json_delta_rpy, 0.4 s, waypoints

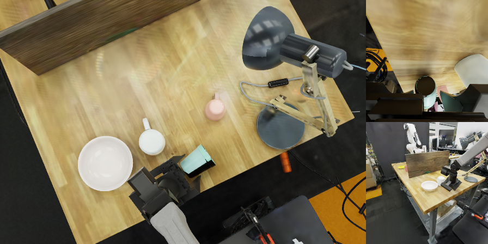R 407 -39 51, 23 -43 -87, 97 14 19, 73. Camera 388 -4 1135, 13 -7 -99, -48 -88 0

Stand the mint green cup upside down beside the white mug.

{"arm": {"position": {"x": -1.3, "y": -2.6, "z": -16.3}, "rotation": {"roll": 0.2, "pitch": 1.7, "yaw": -0.9}, "grip": 1.00}}
